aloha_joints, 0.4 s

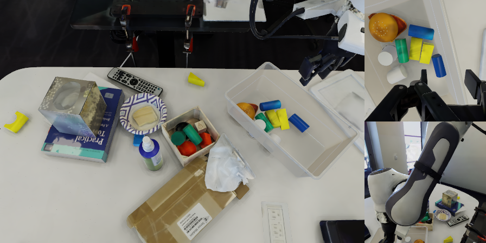R joints 44 34 -1 -116 0 149 20, 439 408 196, 0 -2 -100, -37 93 -1, 55. Camera 810 64 687, -45 0 -89, 1 100 0
[0.766, 0.587, -0.019, -2.019, -0.008, 2.603, 0.357, 0.62]

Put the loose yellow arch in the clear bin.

[0.687, 0.460, -0.039, -2.204, 0.019, 2.670, 0.304, 0.61]
